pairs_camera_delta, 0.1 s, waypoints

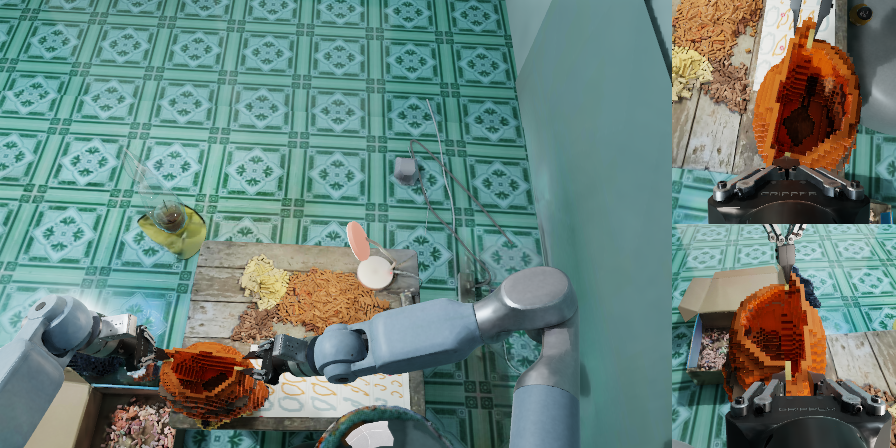R -200 306 1119, -70 25 66, 12 -88 46, 25. L -369 294 1125, 34 42 84, 8 88 -47, 0. Camera 1321, 0 -47 -88

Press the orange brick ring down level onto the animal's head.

R: position x=+1 y=-1 z=-2 rotation rx=-0.5 ry=+0.6 rz=+0.2 grip=+21 | L: position x=-1 y=-1 z=-2 rotation rx=+0.2 ry=+0.0 rz=-0.2
